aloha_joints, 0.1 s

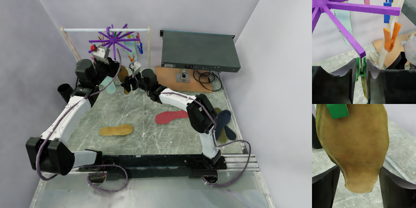R joints 44 120 90 23 -13 4, 424 160 220, 54 83 -12, 83 -55 -9, 60. L joints -10 75 64 10 15 0, 431 189 350, 91 -42 -2, -42 -91 1, 13. Camera -123 6 856, 52 -3 -85, -2 -100 2
[-0.168, 1.315, 1.122, 0.171, 0.260, 0.002, 0.16, 0.770, 2.098, 1.578, 0.393, -0.225, 0.063, 0.70]

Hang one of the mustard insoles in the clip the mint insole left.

[-0.168, 1.315, 1.122, 0.171, 0.260, 0.001, 0.00, 0.770, 2.097, 1.578, 0.391, -0.225, 0.063, 0.23]
